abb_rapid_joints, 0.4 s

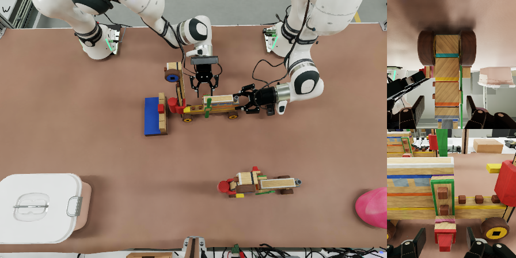R joints 45 47 36 -107 -104 103 141, 333 66 67, 88 4 -48, 5 -100 2, 63. L joints -33 24 20 -145 -106 100 -14, 389 204 106, 6 -97 -24, 100 6 1, 64. Camera 830 28 933, -35 -2 -94, 0 100 -2
T_ROB_R: MoveAbsJ [45.2,46.8,36.4,-107.4,-103.9,102.6,140.7], vmax, fine, tool0;
T_ROB_R: g_MoveTo 63.3;
T_ROB_L: MoveAbsJ [-32.9,24.3,19.7,-144.8,-105.5,100.4,-13.6], vmax, fine, tool0;
T_ROB_L: g_MoveTo 64.0;

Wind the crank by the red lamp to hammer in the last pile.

T_ROB_R: MoveAbsJ [44.5,46.8,36.5,-107.2,-103.6,104.5,138.8], vmax, fine, tool0;
T_ROB_R: g_MoveTo 63.7;
T_ROB_L: MoveAbsJ [-32.7,26.0,18.7,-143.4,-106.2,101.4,-13.7], vmax, fine, tool0;
T_ROB_L: g_MoveTo 63.4;
